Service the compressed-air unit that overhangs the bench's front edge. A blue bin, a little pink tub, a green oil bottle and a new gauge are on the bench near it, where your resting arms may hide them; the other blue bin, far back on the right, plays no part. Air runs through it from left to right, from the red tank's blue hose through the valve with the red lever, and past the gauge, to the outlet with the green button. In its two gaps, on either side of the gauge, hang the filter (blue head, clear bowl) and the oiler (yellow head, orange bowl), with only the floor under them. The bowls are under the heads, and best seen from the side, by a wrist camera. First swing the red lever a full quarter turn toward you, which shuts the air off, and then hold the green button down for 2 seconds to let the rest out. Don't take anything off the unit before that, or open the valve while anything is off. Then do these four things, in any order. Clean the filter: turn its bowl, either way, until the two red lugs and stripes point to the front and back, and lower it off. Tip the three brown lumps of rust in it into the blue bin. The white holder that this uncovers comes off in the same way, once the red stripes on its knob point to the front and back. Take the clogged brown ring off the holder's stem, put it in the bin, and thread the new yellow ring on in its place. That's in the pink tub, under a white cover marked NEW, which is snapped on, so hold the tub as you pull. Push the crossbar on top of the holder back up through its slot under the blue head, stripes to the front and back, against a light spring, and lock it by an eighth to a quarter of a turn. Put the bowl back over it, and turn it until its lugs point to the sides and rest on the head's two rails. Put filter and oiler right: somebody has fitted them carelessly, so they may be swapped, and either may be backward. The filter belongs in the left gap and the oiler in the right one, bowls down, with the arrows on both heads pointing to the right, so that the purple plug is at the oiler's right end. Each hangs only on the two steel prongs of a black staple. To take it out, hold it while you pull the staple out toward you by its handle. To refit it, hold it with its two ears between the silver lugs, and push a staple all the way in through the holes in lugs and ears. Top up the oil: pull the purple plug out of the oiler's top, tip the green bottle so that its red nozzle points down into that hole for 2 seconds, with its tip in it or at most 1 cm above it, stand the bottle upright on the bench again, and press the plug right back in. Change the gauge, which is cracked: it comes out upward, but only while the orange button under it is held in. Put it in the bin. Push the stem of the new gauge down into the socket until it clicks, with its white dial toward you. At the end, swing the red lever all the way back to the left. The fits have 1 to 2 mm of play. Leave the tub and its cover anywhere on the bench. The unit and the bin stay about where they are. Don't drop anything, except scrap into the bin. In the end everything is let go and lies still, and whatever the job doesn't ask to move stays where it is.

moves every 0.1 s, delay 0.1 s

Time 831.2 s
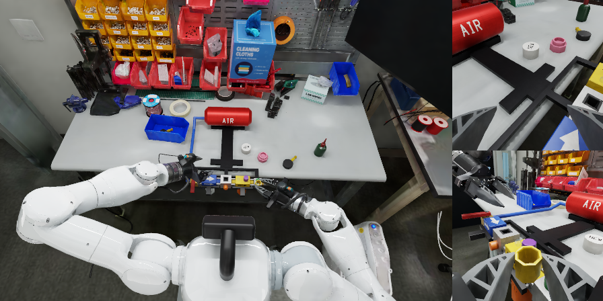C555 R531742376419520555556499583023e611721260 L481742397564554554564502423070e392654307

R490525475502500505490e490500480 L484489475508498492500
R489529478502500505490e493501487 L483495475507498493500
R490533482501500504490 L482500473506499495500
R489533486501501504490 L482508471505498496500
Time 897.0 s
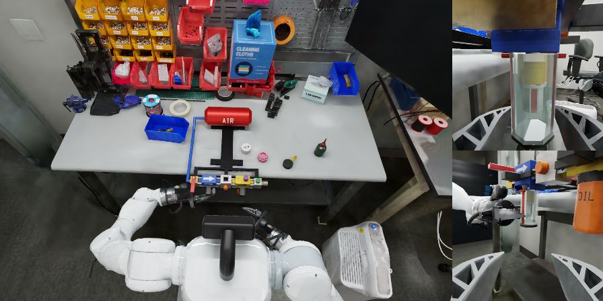C555 R516782362419500559559500581044e591740255 L487778387598499519519500402039e404735310

L499496500
L499497501
L500498501
L500498501
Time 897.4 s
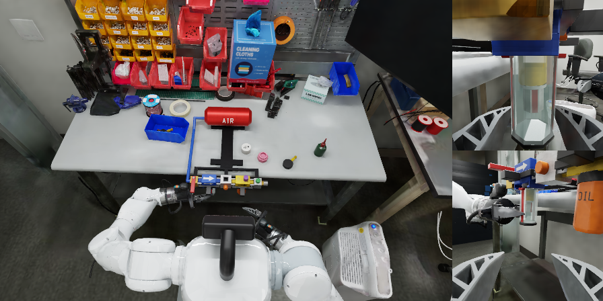C555 R516782362419500559559500581044e591740255 L487777387598500519519499402039e403734309

L500498501
L500498501
L500498501
L500498501
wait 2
L500503501
L500506501
L500506500
L500506499
L499507498
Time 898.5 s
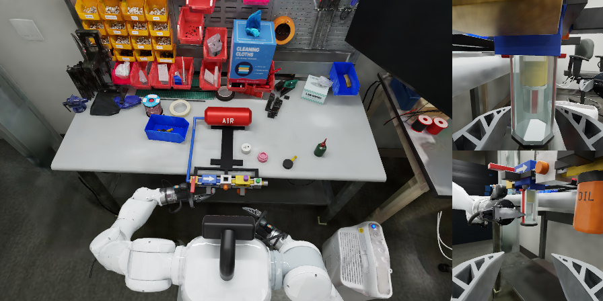C555 R516782362419500558559500581044e591740255 L487778388598499520520500402039e404735310

L499503498
L499499498
L499497498
L499498498
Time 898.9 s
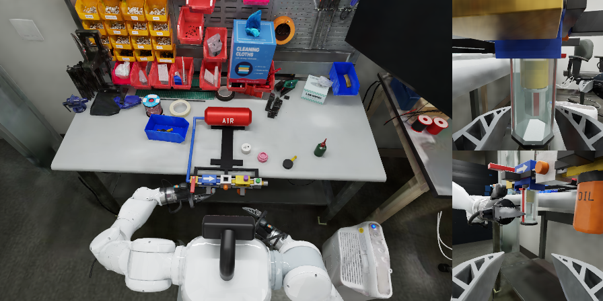C555 R516782362419500558558500581044e591740255 L487777388598499519519501402039e404735310

L499501498
L499503498
L499504499
L499504499
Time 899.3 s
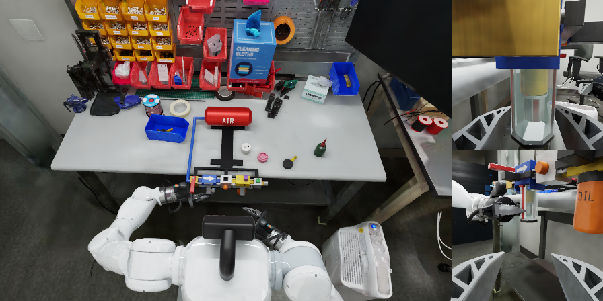C555 R516782362419500558558500581044e591740255 L487776388598499519519501402039e403734309

L500503499
L500502498
L500502498
hold
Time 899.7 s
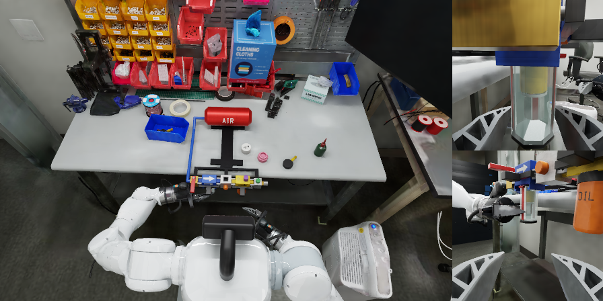C555 R516782362419500558558500581044e591740255 L487776387598499519519500402039e403734309

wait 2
L500499500
L500497500
L500497501500492500490
L500498502500485500490
L498500498499483500490
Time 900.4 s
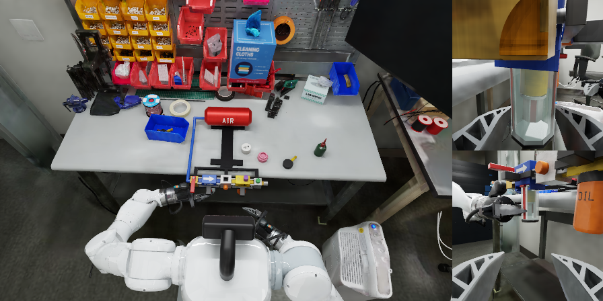C555 R516782362419500558558500581044e591740255 L487776388596499527527500404039e401733305

L497500498499482500490
L497501498500482500490
L497501498500482500490
L498501497499483500490
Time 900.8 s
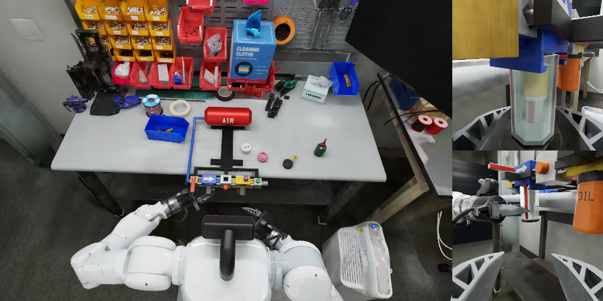C555 R516782362419500558558500581044e591740255 L487776389586499552552501414039e395729294

L498500497499483500490
L498500498499482499490
L499500499499482499490
L500501499500482499490
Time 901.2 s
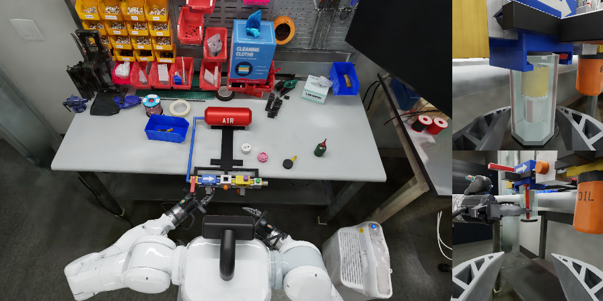C555 R516782362419500558558500581044e591740255 L485776390569500572572500431039e394728286

L500500498500482499490
L500500498499482499490
L500500499499482499490
L500500499500482498490
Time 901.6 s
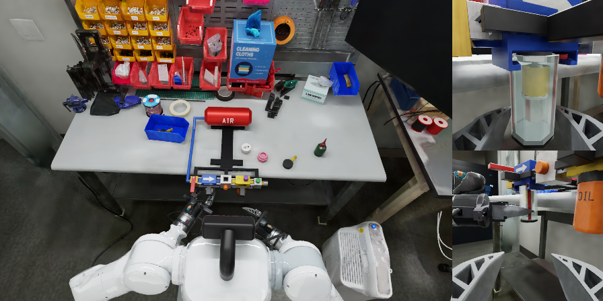C555 R516782362419500558558500581044e591740255 L485776390548500588588501452039e399733278

L500500499500481498490
L500500500499481498490
L500501500499481498490e534523487
L500501500500481498490
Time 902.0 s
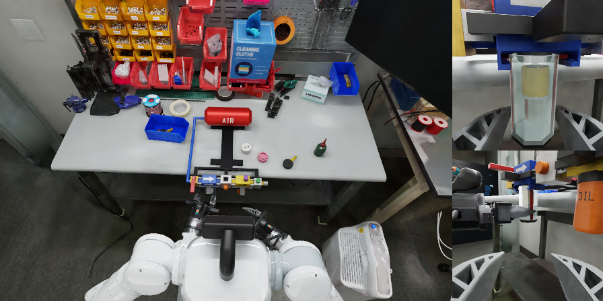C555 R516782362419500558558500581044e591740255 L484776390523499597597502477039e410741270

L500501501500481498490
L501501501499489498490
L502500501499497498490
hold
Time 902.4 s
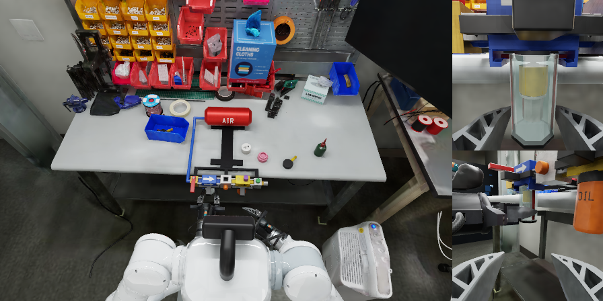C555 R516782362419500558558500581044e591740255 L484776390504500600600500496039e422748267

hold
hold
R513496500498499496523 L500500500500500500532
R527493500496498492523 L500500500500500500532
R534488502496498489513 L500500500500500500526
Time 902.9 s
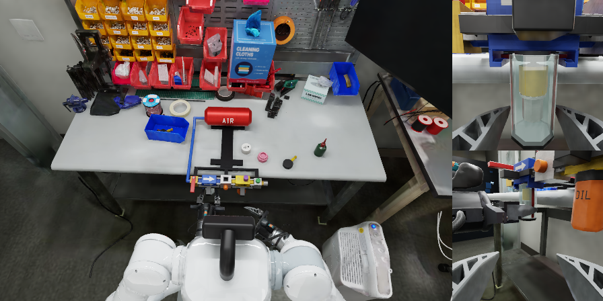C555 R519782362418505558558501582060e594737255 L484776390503500600600500497053e422748267

R532488503495498489500 L500500500500500500507
R531486506496498489500 L497502492500508500500
R531485508496497489500 L494503484500516500500
R529484510496496489500 L489506479500519503500
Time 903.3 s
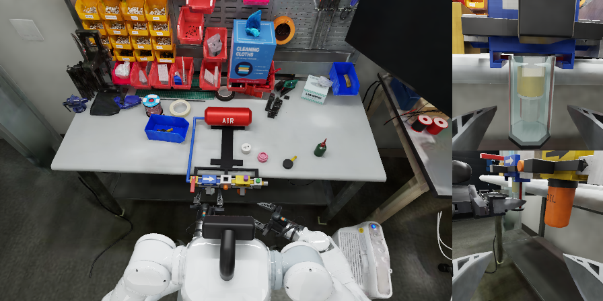C555 R533777363419522554555499584067e606725256 L484776388511499599599498489069e417745267

R528483512497496488500 L490507478500520503500
R527482514498496488500 L491503476501520505500
R526482516498496489500 L491499474502519507500
R525482518498496489500 L495490472506515511500
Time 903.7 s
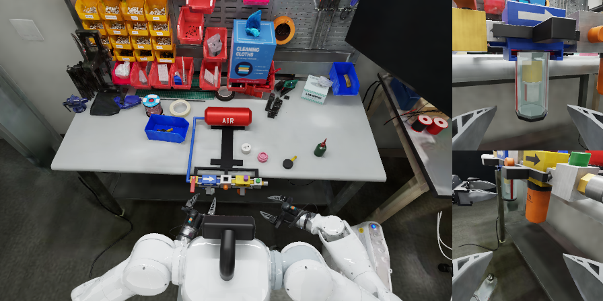C555 R544771368421538547549495587067e614714261 L481776379538498592592501462069e400731271

R524481519498496488500 L498483471509512514500
R523481522498496488500 L502479473509511514500
R522480524499496488500 L503478475509510515500
R522481525499495488500e513465535 L507476480509509516474
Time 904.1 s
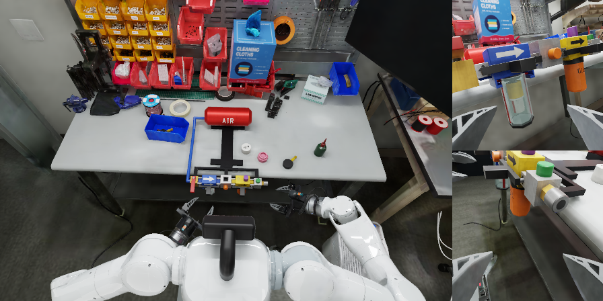C555 R553765374425554540542492590067e620705271 L481768369554495584582523449069e390717274

R521482526498495488500e511456540 L510475483509509515474
R520486527497494487500 L512472489509510515486
R519487528497494487500 L513473493508510516500
R519490528497493487500 L516470499507511516500
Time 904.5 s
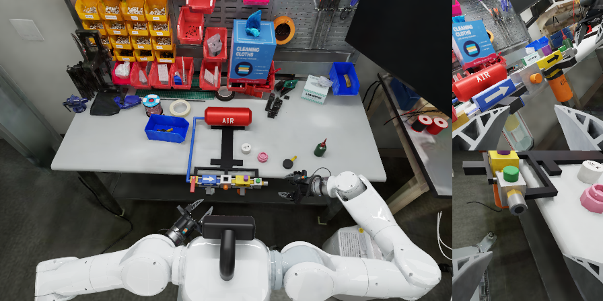C555 R561758384432567531533490594067e624687287 L484757364564497576568548445044e384702283

R518492528496493487500 L518471502507512516500
R518495529495492487500 L518471508507512516500
R516495531495492488500 L517472514507513516500
R510498520497496493500 L511482509506509509500
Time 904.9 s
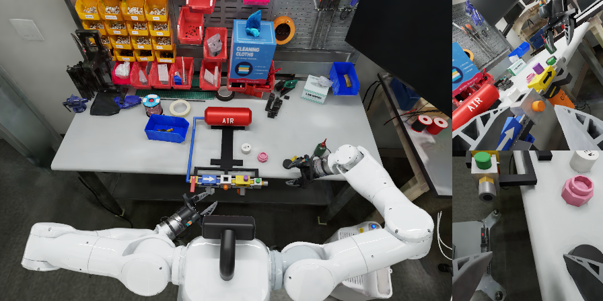C555 R568754395443580519521492598067e618668308 L491746366575505566548566442044e382683300

R509499520497495493500 L510484512507509509500e506475512
R512498525495492491500 L511482519507510512500
R507496522498495494500e481500529 L508482516507507508500
R509499521497495494500 L509486515507508508500
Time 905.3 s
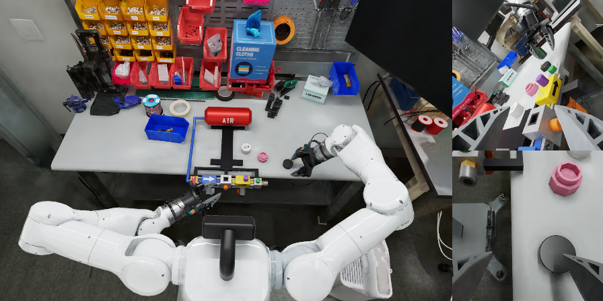C555 R572753404450586509511496599067e608664324 L495739372581510557531576443044e386670307

R513499525494492491500 L511485521509511510500
R506498522498495494500 L512481527512512512500
R503501510 L513486527512511512500
R502502501 L515489525512511511500e508495519
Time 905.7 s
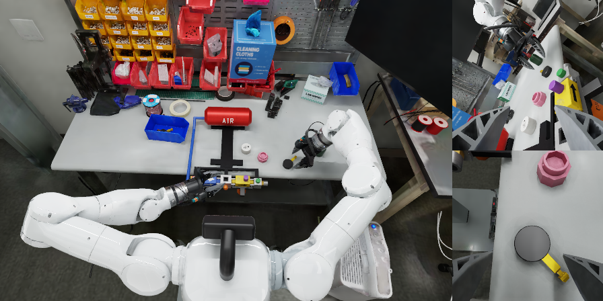C555 R576752411458591501503500600067e599666335 L501732381588514546511587452044e389665311

L515492525511511511500e512492524
L516494525512510512500
L519495524513509512500
L520497521512508511500
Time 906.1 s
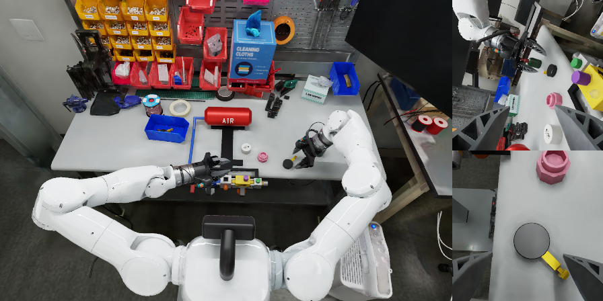C555 R576752411458591501503500600067e599666335 L508727392591520536491595469044e394661320

L518498518510507510500
L515499514508506508500
Re496496502 L509500508504503505500
Re495495502 L507500506503502504500
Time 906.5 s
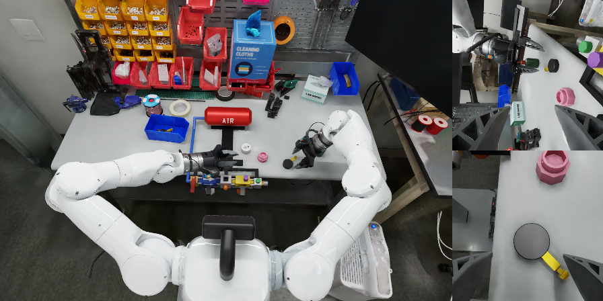C555 R576752411457590502503500600067e599666335 L514725398591526532478596483044e402655328

R504501499 L507499507505503504500
L507498508505503504500
L506499506503502503500
L506499505503502503500
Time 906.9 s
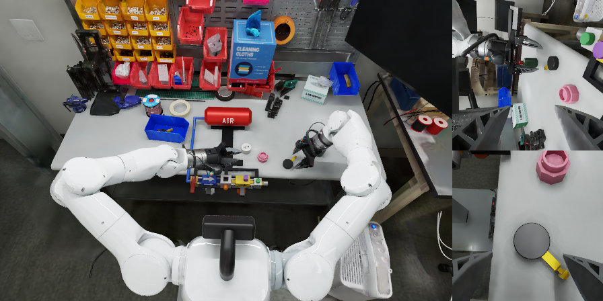C555 R576753411457590502503500600067e598665335 L517724401591529530473596490044e406654331

L505500505503502503500
L505500505503502503500
L505499505503502502500
L503500503
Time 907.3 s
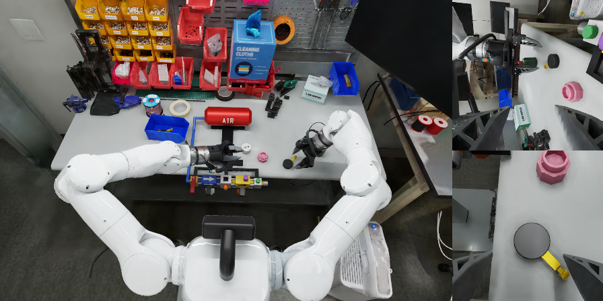C555 R576752411457590501503500600067e598665336 L519724403591531529470595494044e408652332

hold
hold
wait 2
R495508502
R492514504
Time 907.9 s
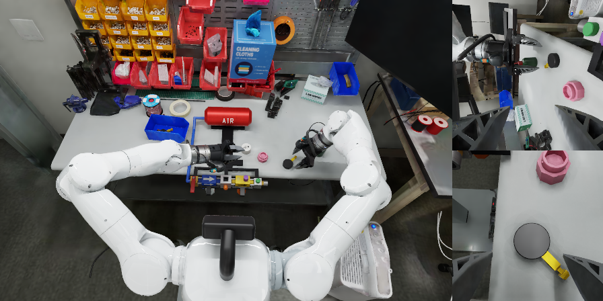C555 R576753411457590502504500600067e598665336 L520724404591531529469595495044e409652333

R492514502
R494512501
R494510501
R495510499
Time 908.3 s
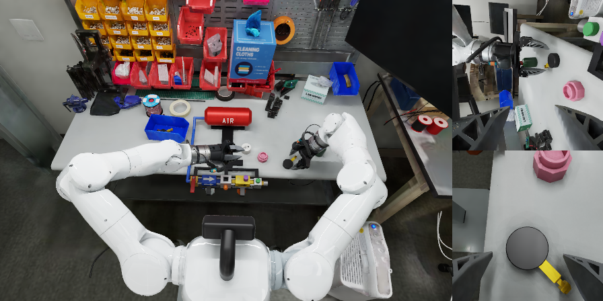C555 R574758413458591502504500600067e597667337 L520724404591531529469595496044e409652333

R496506499
R497505499
R496506500
R495508499
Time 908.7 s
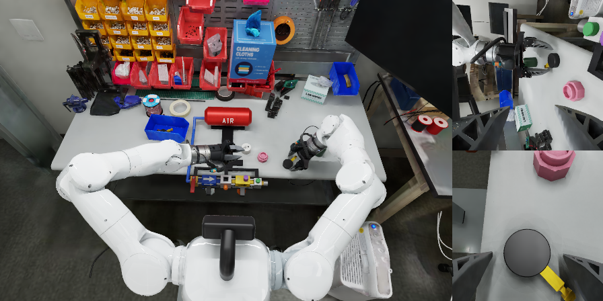C555 R572760413457590502504500600067e597668338 L520724404591531529469595496044e409652333

R495508499
R497505499
R498503499499500499460
R499501500499500499460
